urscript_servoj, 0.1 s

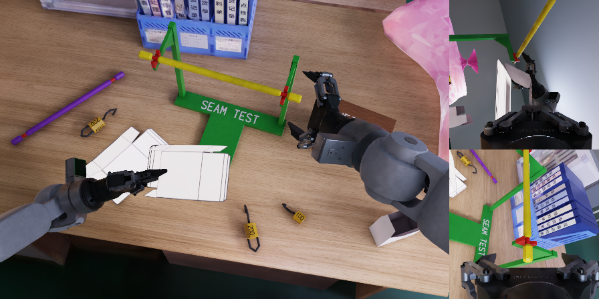R joints 58 45 -96 112 54 -22 -8, 573 -38 315, 63 52 -58, 70 -7 71, 101. L joints 45 -25 37 -79 -117 28 83, 408 188 214, 30 -84 46, -26 39 88, 2. Camera 92 -6 1163, 38 8 -92, 21 -98 0
servoj([1.0171, 0.7920, -1.6803, 1.9606, 0.9438, -0.3900, -0.1315]) # right
rq_move(2) # right
servoj([0.7902, -0.4424, 0.6373, -1.3859, -2.0470, 0.4952, 1.4506]) # left
rq_move(249) # left

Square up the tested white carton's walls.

servoj([1.0140, 0.7747, -1.6782, 1.9672, 0.9224, -0.3460, -0.1558]) # right
rq_move(0) # right
rq_move(254) # left
